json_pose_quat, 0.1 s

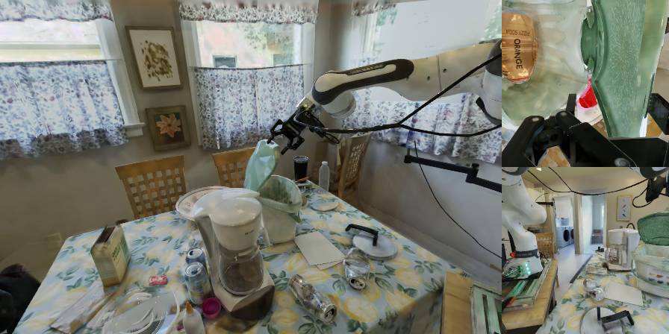R 720 -214 386, 51 44 -74, 47 58 67, 73. Camera 230 476 639, 63 -69 -36, -75 -65 -6
{"arm": {"position": [0.720, -0.214, 0.386], "rotation": [0.172, 0.333, 0.871, 0.317], "gripper": 0.073}}

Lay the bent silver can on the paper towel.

{"arm": {"position": [0.694, -0.243, 0.342], "rotation": [0.201, 0.329, 0.835, 0.393], "gripper": 0.074}}
